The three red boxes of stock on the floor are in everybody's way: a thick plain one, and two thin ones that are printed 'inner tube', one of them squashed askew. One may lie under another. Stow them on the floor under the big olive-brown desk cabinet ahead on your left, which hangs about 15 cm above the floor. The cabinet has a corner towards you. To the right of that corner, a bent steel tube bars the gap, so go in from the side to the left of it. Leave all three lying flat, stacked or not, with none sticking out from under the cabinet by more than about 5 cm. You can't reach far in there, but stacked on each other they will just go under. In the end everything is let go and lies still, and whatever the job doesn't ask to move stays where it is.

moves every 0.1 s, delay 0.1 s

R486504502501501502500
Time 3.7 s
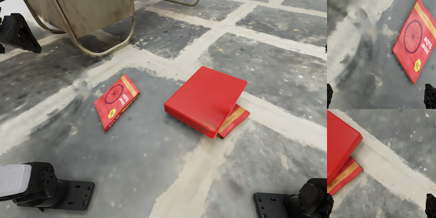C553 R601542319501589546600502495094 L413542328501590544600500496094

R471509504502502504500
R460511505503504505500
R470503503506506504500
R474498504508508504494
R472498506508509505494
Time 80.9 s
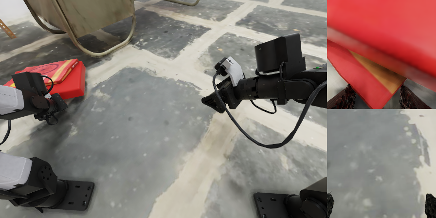C553 R539586329445567550569502573094 L380614339452572551573500568047

L499497502
L499497502
L498497502
L498497502
L499497502
L499497502
L499497502
L499495507502501501487
L501493512503503501487
L498490519504502502492
L493488524505501502500
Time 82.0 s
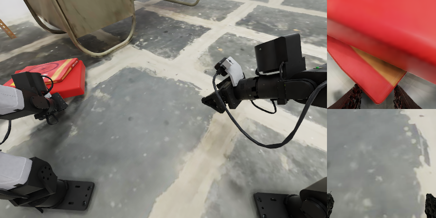C553 R539586329445567550569502573094 L380613340453571553574500567035

L487485530507501503500
L483481535508501504500
L476481534508502505500
L471481533507503505500
L464482531507504505500
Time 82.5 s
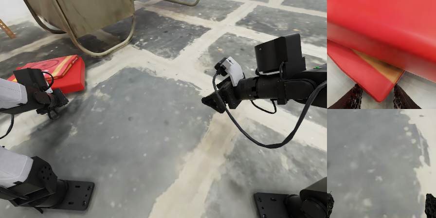C553 R539586329445567550569502573094 L376613349454569557577499564034

L460483530506506505500
L458484529506508506500
L458484528505509506500
L460485528505511506500
L463486528505511505500
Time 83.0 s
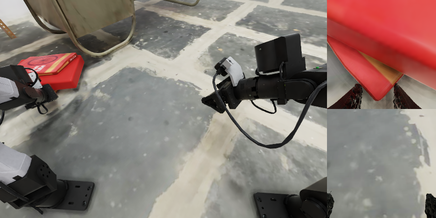C553 R539586329445567550569502573094 L361612357457565563582499557034

L474487522504509504500
L478488521504508504500
L481490519503508503500
L480492519503507503500
L483495516502506502500
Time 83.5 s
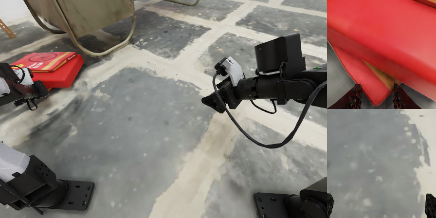C553 R539586329445567550569502573094 L352609363462561570588500548034

L490500507500504500500
L495505501498503499500
L498508497497501497500
L499510495495501497500
L499513493495500496500
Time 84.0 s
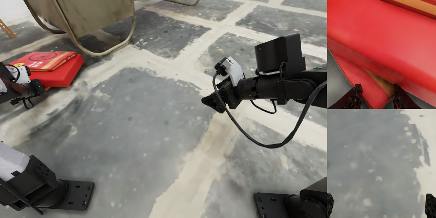C553 R539586329445567550569502573094 L351609365465559573590500543034

L499515492494500496500
L500516491494499495500
L500515492493499495500
L499515492494499495500
L499515492493499496500
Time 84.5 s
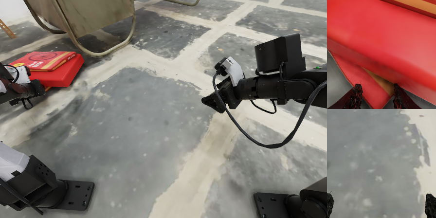C553 R539586329445567550569502573094 L351609365466559573591500542034

L500515492493498496500
L499515492493498496500
L499515492494498495500
L499515492494498495500
L500515492494498495500
L499515492494498495500
L499515492493498496500
L500515492493498496500
L500515492493498495500
L500515492494497495500
L499514492494497495500
L499515492494497495500
L499515492494497495500
L499515492494497495500
L502515489493496495500
L505515486493495495500
L507516483493494495506
L510516480493493495506
L512516477493492495507
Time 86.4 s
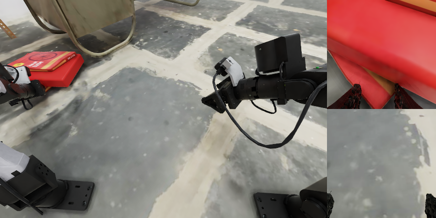C553 R539586329445567550569502573094 L351610364466560572591500542039

L511512477494491496500
L507503483496492497500
L505498488497494498500
L500498497497495498500
L496498504497495498500
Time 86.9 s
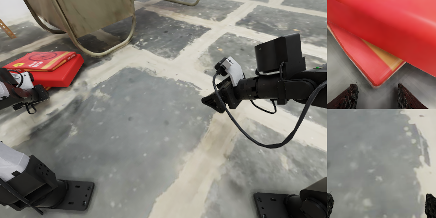C553 R539586329445567550569502573094 L353614360465563569589499546042

L495498507497496499494
L494499508497496498494
L496507503495497497495
L496513500494497496500
L493512502495498497500
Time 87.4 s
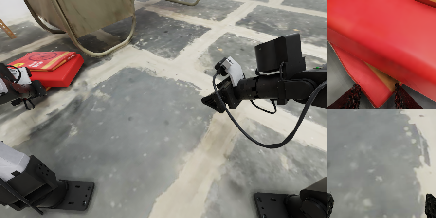C553 R539586329445567550569502573094 L351610365464561571589500546036

L491511503495499497500
L490512504496501497500
L490513505496503497500
L487514506496505497500
L485515508496506497500
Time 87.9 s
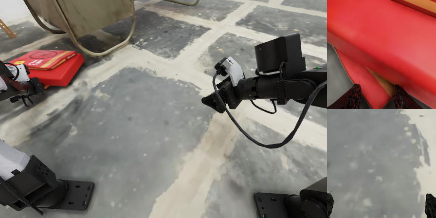C553 R539586329445567550569502573094 L346609370465558574590500543036

L483516511496507498500
L483518512496508497500
L484521514495509497500
L486521515495510496500
L493522509494508495500
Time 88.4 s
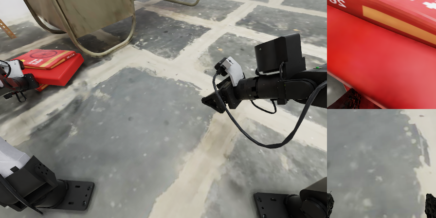C553 R539586329445567550569502573094 L335607379470551580594502534036

L498522506494507495500
L500523504494506494500
L499522506495506494500
L499522507495505495500
L502523504494504495500
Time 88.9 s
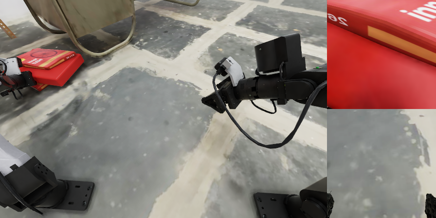C553 R539586329445567550569502573094 L331607385475549584596502527036

L504523502494504495500
L504523502494503494500
L504522503494503494500
L504522503494503494500
L504523503494503494500
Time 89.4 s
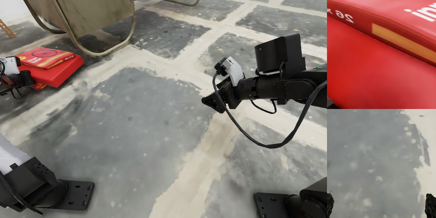C553 R539586329445567550569502573094 L328607387477547585597502524036

L506523500494503494500
L508523498493502494500
L510523497493502494500
L510522497493502494500
L510522497493502494500
L510523497493502494500
L510523496493502494500
L510523496493501493500
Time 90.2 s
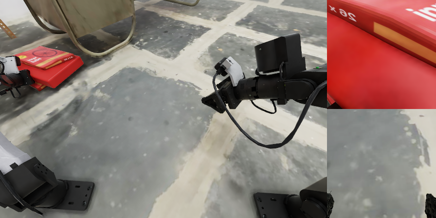C553 R539586329445567550569502573094 L328607388478546586597503523036

L510522496493501493500
L510522496493501493500
L510522496493501493500
L510522497493501493500
L510522497493501493500
L510522496493501494500
L510522496493501494500
L510522496493501494500
L510522496493501494500
L500500500500500500500
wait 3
L504500488
L507500475
L510500464
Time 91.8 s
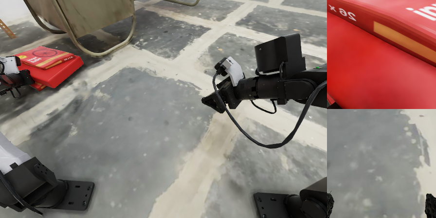C553 R539586329445567550569502573094 L328607388478544587597504523036

L515500456498501498500
L512501452497500498500
L510499452497499498500
L514499453495497498500
L518499455494496498500
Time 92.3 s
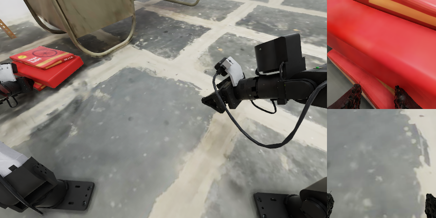C553 R539586329445567550569502573094 L333607373479545587598502522036

L527501462491492496505
L530502470489489496505
L522500479490489497500
L520495486492488497505
L516492488493487497505
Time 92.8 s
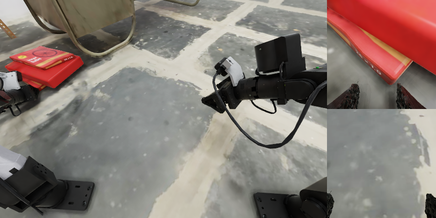C553 R539586329445567550569502573094 L344611364477555580596500527042

L515493486493486496500
L512493486493487496500
L509494486494488497500
L504495489496490498500
L501497492497492498500
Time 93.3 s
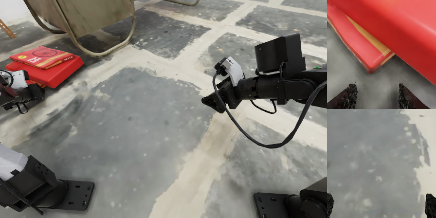C553 R539586329445567550569502573094 L349613362472561574594499535044

L499498495498493499500
L498499496498494499500
L498501498498494499500
L498500498498495499500
L498500497498495499500
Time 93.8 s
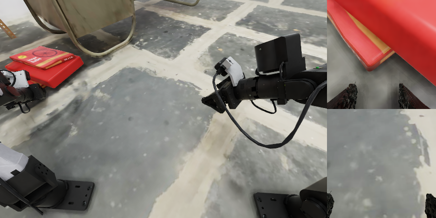C553 R539586329445567550569502573094 L349613363471562573593499538044

L497500497498495499500
L497500497498495499500
L498500497498496499500
L498500497498496499500
L497500497499496499500
L497500497499496499500
L498500497498496499500
L498499497498496499500
L498499497499496499500
L498499497499496499500
L497499497499496499500
L497499497499496499500
L497499497499496499500
L498499497498496499500
L497499497498496499500
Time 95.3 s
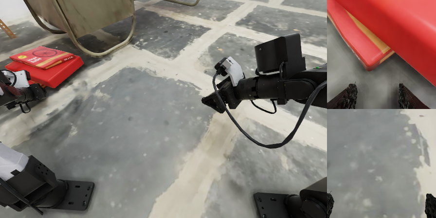C553 R539586329445567550569502573094 L349613363470562573592499538044

L498499497499496499500
L498498498499497500500
L498498498499497500500
L495502505499497500500
L491505511499496500500
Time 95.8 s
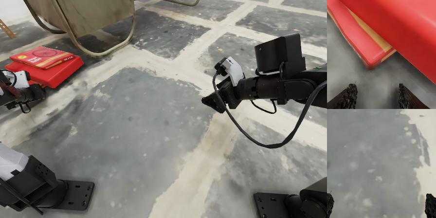C553 R539586329445567550569502573094 L349613362470563572592499539044

L490505514499496500494
L491502513499496500494
L494502508498497499492
L495501506498497499495
L494500504498498499500
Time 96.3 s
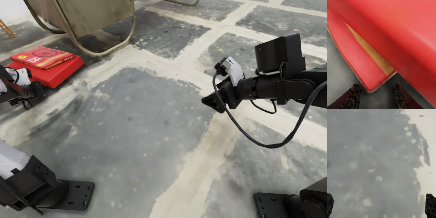C553 R539586329445567550569502573094 L346614368469561573592499540035

L493501504
L491500506499500499500
L490500507500501500500
L490500508
L492500509501503500500
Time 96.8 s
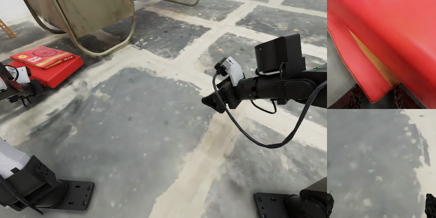C553 R539586329445567550569502573094 L343614371468562572591500540035

L493500508501504500500
L495500506501504499500
L495500506501504499500
L495500506501504500500
L494500507501504500500
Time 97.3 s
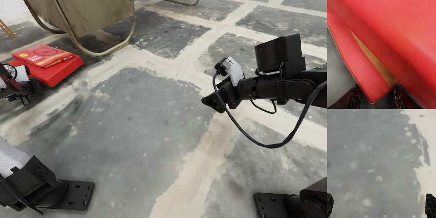C553 R539586329445567550569502573094 L341614374470561574593499538035

L496500505501504500500
L498500503
hold
hold
hold
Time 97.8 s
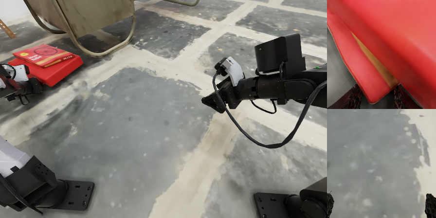C553 R539586329445567550569502573094 L340614375471560575593499536035

hold
hold
hold
hold
hold
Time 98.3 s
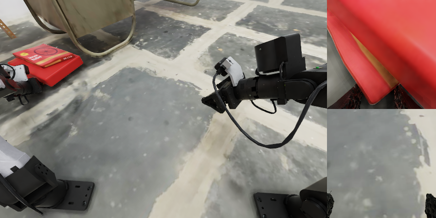C553 R539586329445567550569502573094 L340614375473560575594499535035

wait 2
L497500502
L494501504
L492500508501500500500
L492500510502501501500
L492500512502502501500
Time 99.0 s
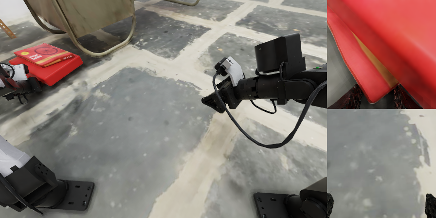C553 R539586329445567550569502573094 L338614377473559576594499534035

L491500514503504501500
L490500518504505501500
L490500520504506501500
L491500525505507501500
L491500527505508501500
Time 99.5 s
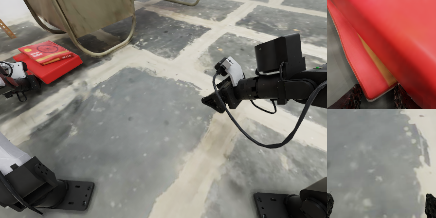C553 R539586329445567550569502573094 L332614384476555580596499529035

L492500528505508501500
L496500526505508500500
L500500523504508500500
L503500519504508500500
L505500517503507499500
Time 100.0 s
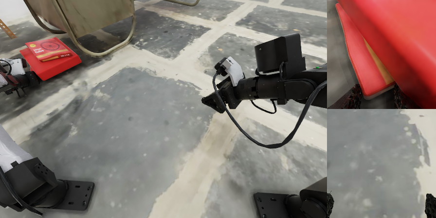C553 R539586329445567550569502573094 L327614394482549585598499521035

L507501515502506499500
L508501513502506499500
L508500513502506499500
L509500513502506499500
L509500512502506499500
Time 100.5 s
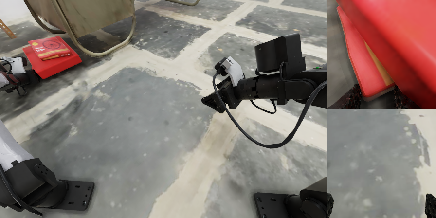C553 R539586329445567550569502573094 L325614398485546588599499517035

L510501508502505499500
L511501506502505499500
L511501504501505499500
L511501504501505499500
L511501504501504499500
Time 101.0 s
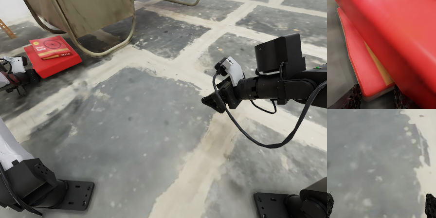C553 R539586329445567550569502573094 L325614399487545588599499515035

L511501504501504499500
L511501505501504499500
L511501504501504499500
L511501504501504499500
L511501504501504499500
L511501505501504499500
L511501504501504499500
L511501504501504499500
L511501504501504499500
L510501504501503499500
L510501504501503499500
L510501504501503499500
L510501504501503499500
L510501504501503499500
L510501504501503499500
L510501504501503499500
L509501504
L508501503
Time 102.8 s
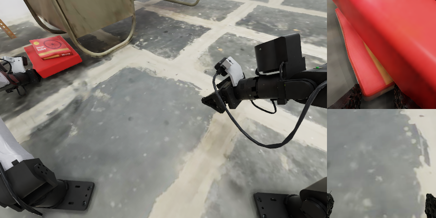C553 R539586329445567550569502573094 L326613399489545589599499513035

L507501503
L506502503
L506501503
L506501503
L506502503
L506502503
L506501503
L505502503
L505502503
L505501503
L506502503
L503501504500502500500
L500501506500503500500
L500500511501504500500
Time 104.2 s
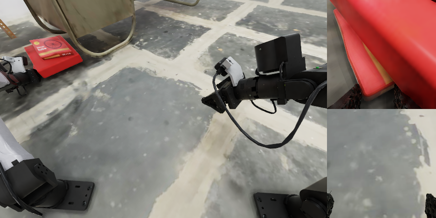C553 R539586329445567550569502573094 L326613400491544589599498511035

L500501513501504500500
L501500514501504500500
L502500516501504500500
L504500520501504500500
L506499523501504500500
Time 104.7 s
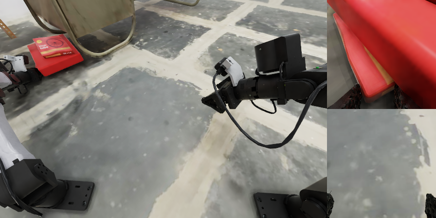C553 R539586329445567550569502573094 L326613405496539592600498505035

L509499526502504500500
L513499528502504499500
L517499530502503498500
L520499528
L519500523500500497500
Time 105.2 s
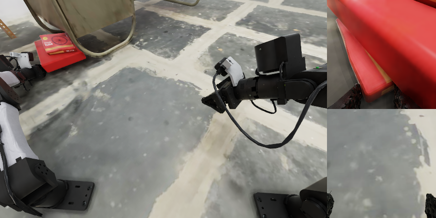C553 R539586329445567550569502573094 L328613415501533594600501498035

L518500519499498497500
L514502516499497497500
L511502514499496497500
L508502512499495497500
L507502511499495498500
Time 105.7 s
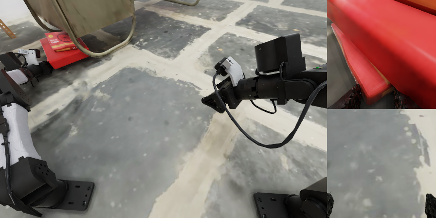C553 R539586329445567550569502573094 L334612421504532595600500496035

L506502511499494498500
L505502510499495499500
L506502507499495499500
L507502504499495499500
L506503503499495499500
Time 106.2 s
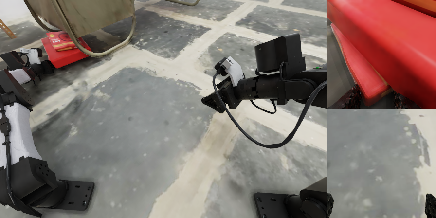C553 R539586329445567550569502573094 L335612422503530595600500497035

L505502502498495498500
L505503502496496498500
L505504502496496498500
L505504502495496498500
L504504502495496498500
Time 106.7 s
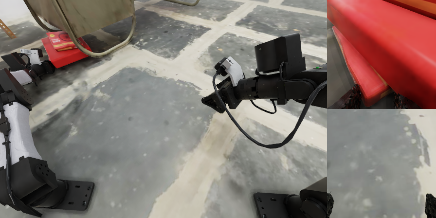C553 R539586329445567550569502573094 L335612422502528596600500497035

L504504502495496498500
L505504502495496498500
L504504502495496498500
L504504502495496498500
L504504502495496498500
L504504502495496498500
L504504502495496498500
L504504502495496498500
L504504501496497498500
L503504500496498498500
L503503499497499498500
